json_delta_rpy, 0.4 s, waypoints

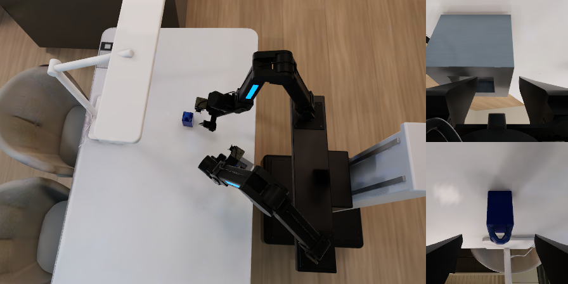R 403 -274 110, 64 -9 -77, 13 99 0, 79. L 267 -71 75, -32 -47 -82, 84 -53 -2, 52. Camera 345 213 1322, 1 -29 -96, -100 -3 0

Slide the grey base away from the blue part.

{"right": {"position": {"x": -0.1, "y": 0.0, "z": 0.0}, "rotation": {"roll": 0.0, "pitch": -0.1, "yaw": 0.0}, "grip": 0.94}, "left": {"position": {"x": 0.9, "y": -0.7, "z": -3.4}, "rotation": {"roll": -0.2, "pitch": 0.1, "yaw": 0.4}, "grip": 0.60}}
